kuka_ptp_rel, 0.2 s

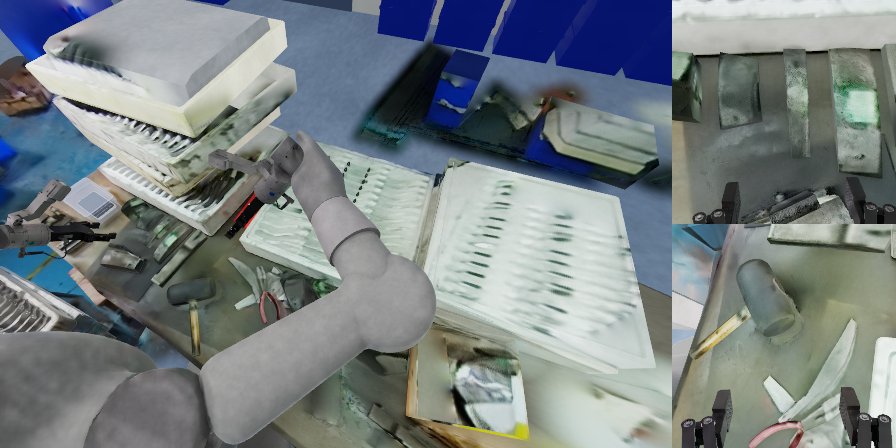R joints 96 59 -102 -88 59 38 71, 403 -156 287, -16 66 -74, 92 -18 -36, 69. L joints -4 36 -6 -109 5 65 -55, 454 301 164, 55 -29 -78, -47 -88 0, 70. Camera 30 -406 888, 53 0 -85, 1 -100 1

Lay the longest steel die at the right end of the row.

END
